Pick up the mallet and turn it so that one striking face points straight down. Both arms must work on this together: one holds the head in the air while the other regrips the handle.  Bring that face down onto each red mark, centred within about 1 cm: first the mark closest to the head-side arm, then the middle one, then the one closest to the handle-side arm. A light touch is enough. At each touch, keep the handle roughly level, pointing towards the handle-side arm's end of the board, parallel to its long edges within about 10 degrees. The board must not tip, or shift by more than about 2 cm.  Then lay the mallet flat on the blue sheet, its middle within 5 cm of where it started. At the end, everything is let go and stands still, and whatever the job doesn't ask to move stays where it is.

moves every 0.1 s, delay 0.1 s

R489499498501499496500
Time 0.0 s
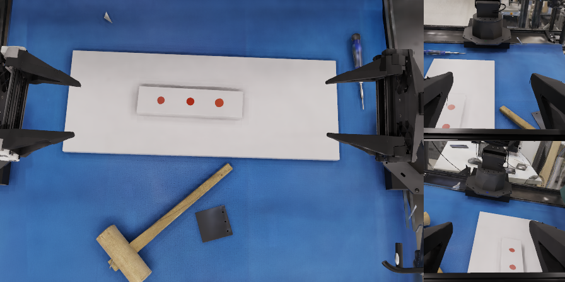C578 R547627292400505499498483599066 L461630292600505495495497400066

R478497495501499492500
R459492490502497486500
R445490486503496482500
R435496481504494479500
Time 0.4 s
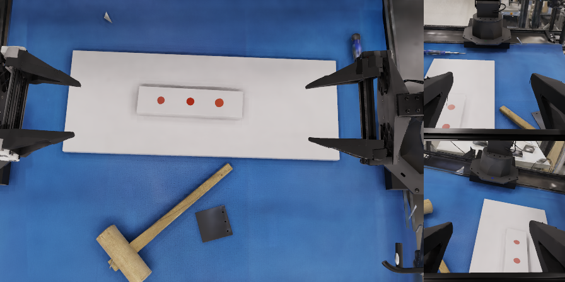C578 R538629290402519497494482598066 L461630292600505495495497400066

R431501477505493478500
R433508473505492478500
R435514471504492479500
R439520468504491480500
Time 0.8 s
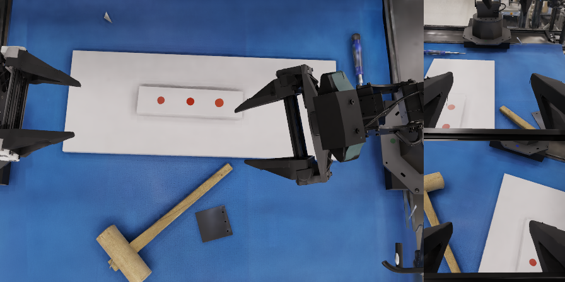C578 R515634282413549492480480596066 L461630292600505495495497400066

R443524466504490480500
R449530464503490481500
R453533463503489482500
R459536462503489483495
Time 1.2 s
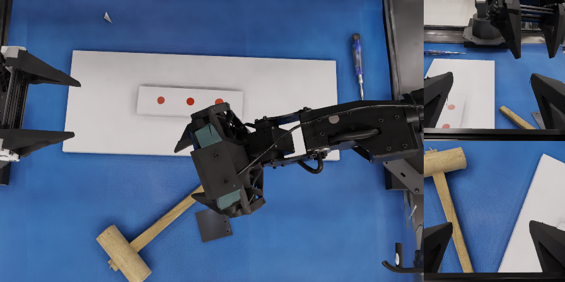C578 R495649270432572486463484592066 L461630292600505495495497400066

R463538462502489483495
R469541461502488484500
R474542462502488485500
R481538465501488487500
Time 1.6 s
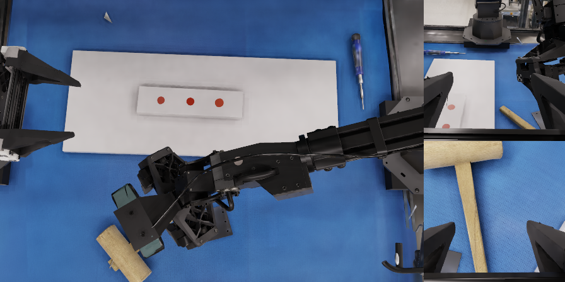C578 R484670257455587481448492585062 L461630292600505495495497400066

R486532468500489488500
R489519476500492492500
R491508482500494496500
R491492489499497501500
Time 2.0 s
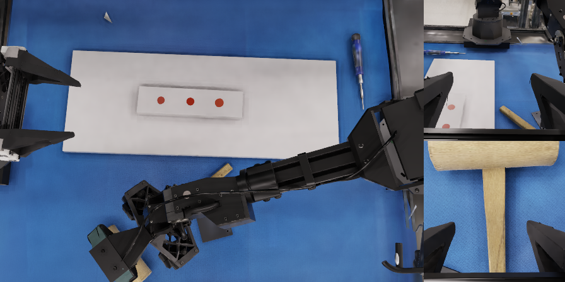C578 R481689248475594479438501578062 L461630292600505495495497400066

R492483494498498503500
R493477496498499505500
R493476497498499505500
R493477497499499505500
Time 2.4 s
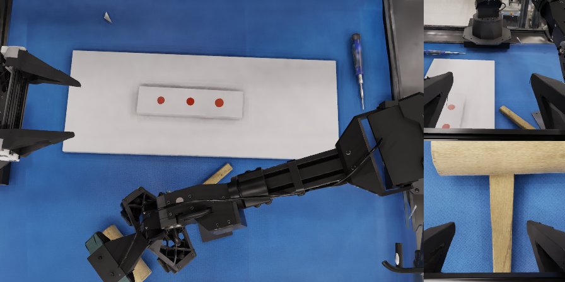C578 R481691246477595479437502577062 L461630292600505495495497400066

R493477498499499505500
R494479498499499504500
R496481498499500504500
R497483499499500503500
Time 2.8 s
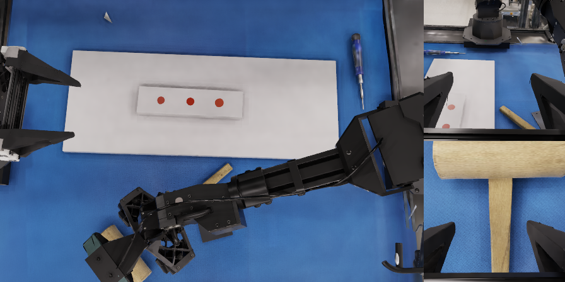C578 R480689246476595478436502577062 L461630292600505495495497400066

R498489499
R499495499
hold
hold
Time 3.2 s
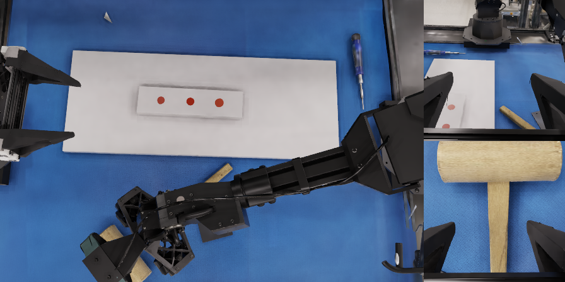C578 R479686246474594477436501577062 L461630292600505495495497400066

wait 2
R499510502
R499521504
R499534506500500499495
R501546509500500497495
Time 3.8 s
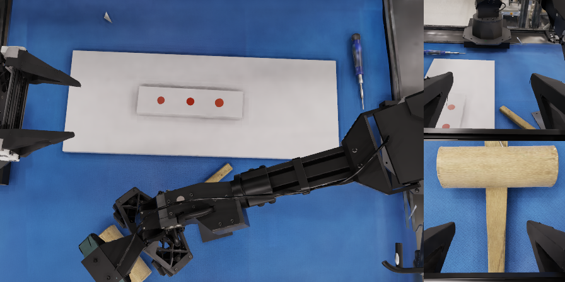C578 R478686245471593476435499576061 L461630292600505495495497400066

R504550509501500496500
R505547510501501496500
R505536509501502496500
R506528509501502495500
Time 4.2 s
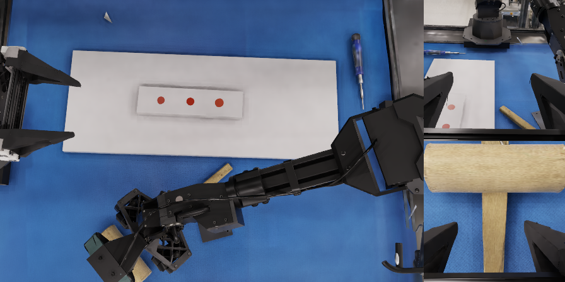C578 R477694245470592475435499576057 L461630292600505495495497400066

R506524509501501495500
R507523508501501495500
R506522508501501496500
R506521508502501496500
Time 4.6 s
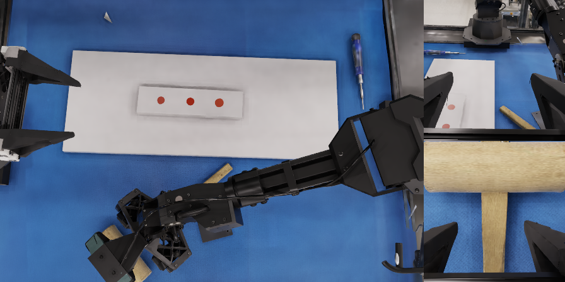C578 R477696245471593475435500576057 L461630292600505495495497400066

R504517507501501497460
R503510504501501498460
R502506502501500499460
R501503501500500499476
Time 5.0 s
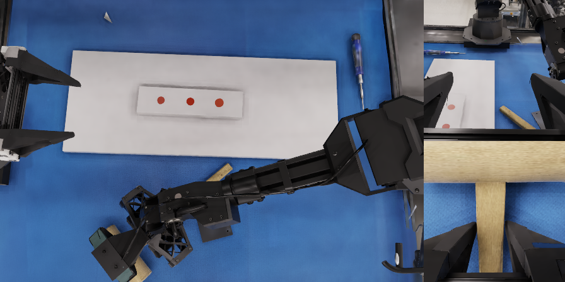C578 R478700247473594477435501576022 L461630292600505495495497400066

R501502500500500500481
R501502500500500500481
R501502500500500499481
R504491500 L503505500505500500500
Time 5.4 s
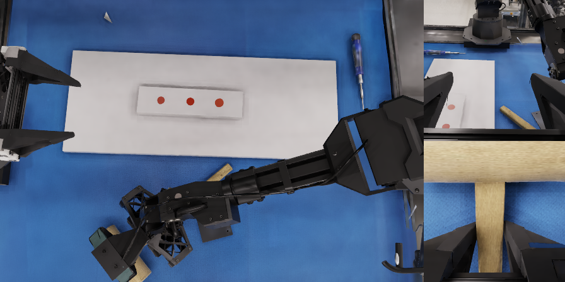C578 R478700247473593477435501576020 L461630292600505495495497400066

R506481500 L506510499511500499500
R524471499 L510517498519500498500
R539463498 L514523497524500498500
R548455496499500503490 L518530495532501498500
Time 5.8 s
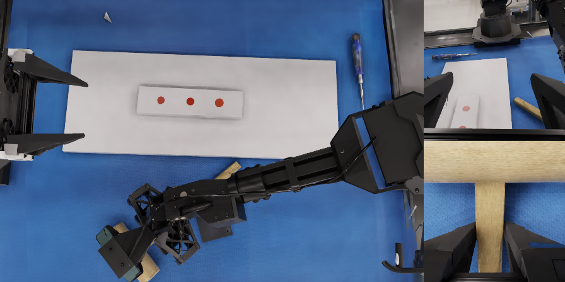C578 R484699249477595478436503577020 L464635292600506497496515401066

R551453492499500505490 L521534495537501497500
R552454502499505504490 L522536495540501497500
R550457515499511503490 L522537493542501496500
R533464536500520502490 L522538493542501496500
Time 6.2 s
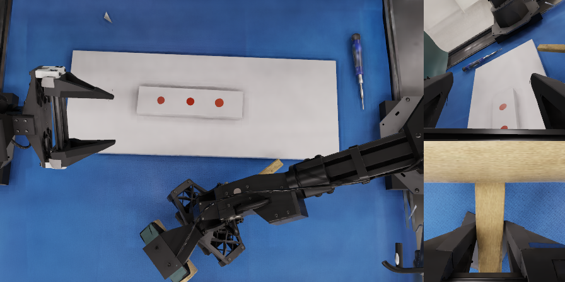C578 R503687250476595479439502579020 L472648292600506499495560420066

R518472552501527502490 L522537493541501496500
R508478563501531501490 L523534494540501496500
R505480567501531501490 L523531494539502495500
R504480560501528501490 L520526494533502495500
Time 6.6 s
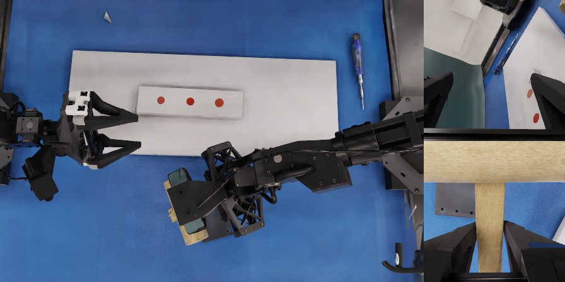C578 R511680267472595489469502595020 L479663290600505499495593464066

R505481553502526501490 L518521495527501496500
R504485539502519501490 L513512496519501496500
R502487528501513501490 L509507497513501497500
R500490515501507502490 L505500497506501497500
